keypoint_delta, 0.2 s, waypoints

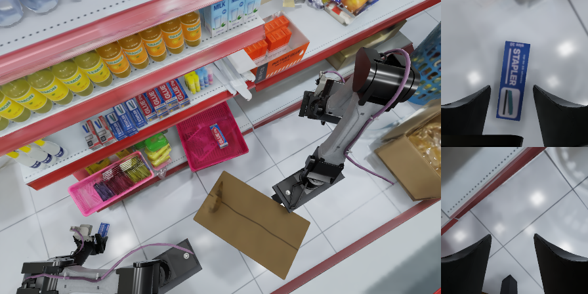R 373 830 462, 11 78 62, 98 0 -17, 61. L -569 1126 -39, 5 71 71, 100 -3 -3, 61. Camera 1154, 0 94 34, 100 0 0

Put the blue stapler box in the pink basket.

R500500500496500501504500499 L500500499486501501512499500
